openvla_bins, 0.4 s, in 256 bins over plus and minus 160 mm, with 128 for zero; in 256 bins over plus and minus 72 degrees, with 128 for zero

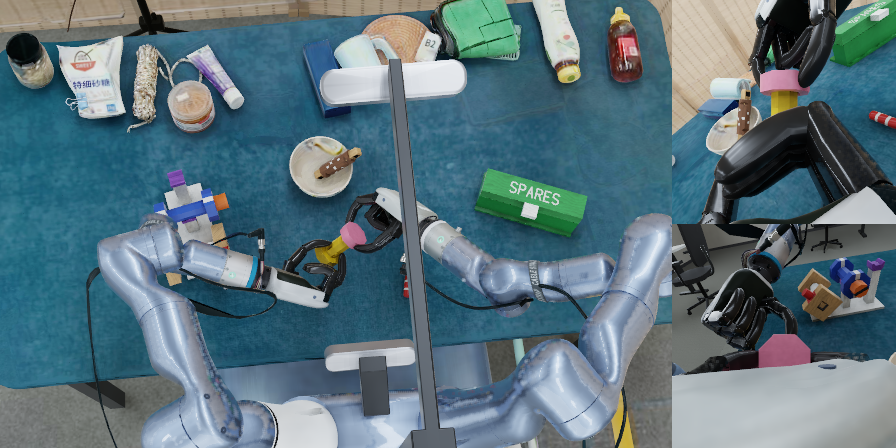R 31 20 1410, -87 42 25, -25 -82 51, 43, tips -8 92 121, -23 125 145, -25 79 89, -39 79 74, -58 82 68. L -1 43 1427, 55 -66 51, 68 71 18, 24, tips 3 96 120, 24 116 143, 24 77 86, 39 75 74, 56 75 66. Camera 1474, 0 -35 -94

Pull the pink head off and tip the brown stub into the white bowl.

132 124 124 128 128 128 0 128 128 128 128 128 128 128 128 128 128 128 128 128 128 128 128 128 127 128 128 128 0 128 128 128 128 128 128 128 128 128 128 128 128 128 128 128
